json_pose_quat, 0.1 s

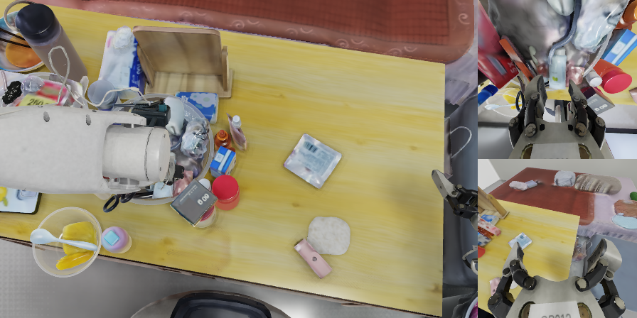R 456 -342 237, 92 26 -29, 28 -96 1, 126. L 385 194 102, 17 3 -98, 13 -99 0, 44. Camera 172 2 890, 33 6 -94, 17 -98 0
{"right": {"position": [0.456, -0.342, 0.237], "rotation": [0.078, -0.794, -0.116, -0.592], "gripper": 0.126}, "left": {"position": [0.385, 0.194, 0.102], "rotation": [0.007, -0.994, -0.063, -0.087], "gripper": 0.044}}

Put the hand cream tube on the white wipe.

{"left": {"position": [0.385, 0.195, 0.094], "rotation": [0.007, -0.994, -0.064, -0.085], "gripper": 0.043}}
